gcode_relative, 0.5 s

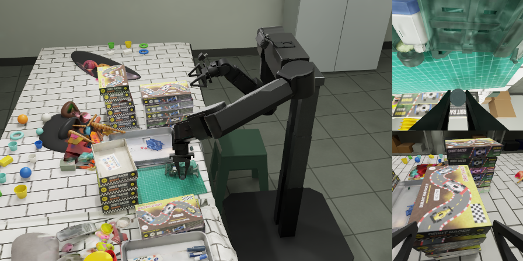R 366 -241 236, 93 0 -36, 0 -100 -2, 99. L 452 239 44, 2 48 -87, -100 5 0, 19. Camera 545 1630 1222, -9 -82 -56, -99 11 0

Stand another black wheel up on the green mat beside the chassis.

T1 G91 G1 X0.0 Y0.0 Z0.0 A0.0 B0.0 C0.0 S99.2
T2 G91 G1 X-1.1 Y1.3 Z-17.3 A0.2 B0.2 C0.0 S7.9
